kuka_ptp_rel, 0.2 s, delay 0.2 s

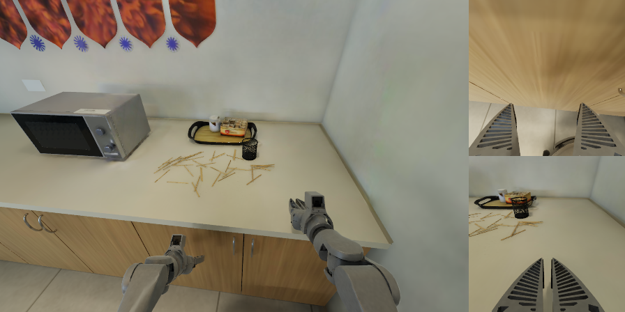R joints -76 2 -3 -131 -2 -43 -2, 546 -208 75, 88 0 -48, 0 -100 0, 14. L joints 67 1 0 -102 -1 54 -1, 455 224 -176, 53 -2 -85, -2 -100 1, 119. Base. Head 0 36. Camera 56 23 654, 81 0 -59, 0 -100 0

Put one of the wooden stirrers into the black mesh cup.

R: GRIP(14.1)
SET_base({forward 4.2, left -2.5, turn_left 1.13})
